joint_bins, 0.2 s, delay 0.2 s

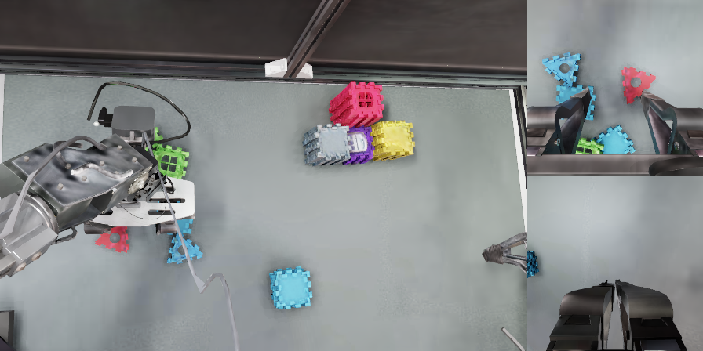R joints -44 -28 58 21 40 32, 133 -256 105, 8 43 -90, 2 -90 -43, 0. L joints 43 9 32 -7 55 -44, 199 229 45, -18 1 -98, 2 100 1, 54. Camera 144 192 713, 16 -20 -96, -5 -98 20

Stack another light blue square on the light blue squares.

128 128 128 128 128 128 0 126 138 117 127 130 132 255
